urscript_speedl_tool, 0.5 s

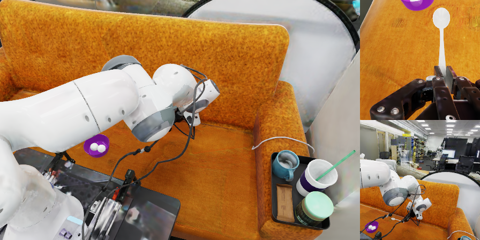R -102 953 679, -71 69 -12, 6 23 97, 12. Camera 1065, 0 79 61, 100 0 0

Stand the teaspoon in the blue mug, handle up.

speedl(in_tool([0.006, 0.023, -0.070, -0.06, -0.08, -0.02]), a=5)
rq_move(255)
